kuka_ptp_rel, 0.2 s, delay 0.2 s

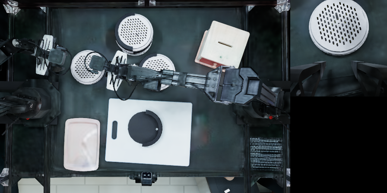R joints -11 41 -19 -8 32 12, 139 160 35, 17 54 -82, -96 29 -1, 6. L joints 78 -16 59 -30 50 109, 176 347 42, -8 -39 -92, -98 22 -1, 50. Camera 2 -5 867, 3 1 -100, 0 -100 -1

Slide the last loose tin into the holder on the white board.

R: PTP_REL {A1 0.07, A2 1.03, A3 0.50, A4 -0.41, A5 -1.41, A6 0.53}
R: GRIP(4.6)
L: PTP_REL {A1 -0.01, A2 1.67, A3 0.81, A4 -1.26, A5 -2.20, A6 1.93}
L: GRIP(50.1)
